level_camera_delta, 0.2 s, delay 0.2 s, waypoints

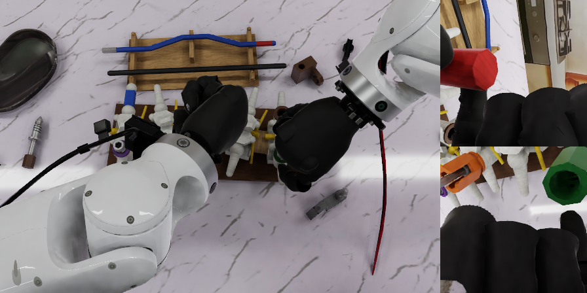R 103 582 208, 2 100 9, 89 -6 46, 43, tips -26 -113 211, -14 -166 206, -24 -125 103, -9 -127 94, 10 -120 89. L -47 523 259, -42 76 50, 76 0 65, 20, tips -1 146 194, 2 164 186, -15 136 94, 0 135 82, 16 127 79. Camera 700, -2 93 36, 100 2 0

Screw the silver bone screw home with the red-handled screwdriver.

R500499500500500500502t500500500i501502499 L501500501501515500481t500500500i500500500
